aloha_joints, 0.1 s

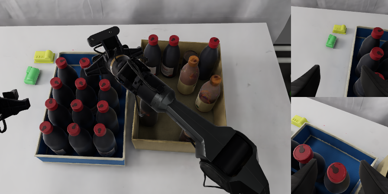R joints 46 123 -116 -20 42 29, 453 94 244, 69 36 -63, 44 -90 -2, 53. L joints 12 59 -56 -5 44 5, 295 335 302, 76 10 -65, 12 -99 0, 54. Camera -3 0 865, 46 -2 -89, -2 -100 1
[0.206, 1.026, -0.981, -0.086, 0.774, 0.086, 0.54, 0.809, 2.146, -2.029, -0.348, 0.732, 0.509, 0.53]

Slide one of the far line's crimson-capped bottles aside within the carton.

[0.206, 1.026, -0.981, -0.086, 0.774, 0.086, 0.55, 0.739, 2.104, -1.960, -0.285, 0.755, 0.424, 0.55]
